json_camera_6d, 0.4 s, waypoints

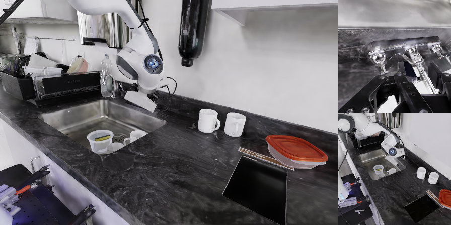R -130 -77 887, -22 25 94, -88 -46 -9, 40. Camera 497, 7 -93 -36
{"arm": {"position": [-0.130, -0.077, 0.887], "rotation": [-0.410, 0.853, -0.323, -0.885, -0.458, -0.085], "gripper": 0.040}}

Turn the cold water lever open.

{"arm": {"position": [-0.135, -0.077, 0.883], "rotation": [-0.404, 0.853, -0.329, -0.891, -0.449, -0.070], "gripper": 0.040}}
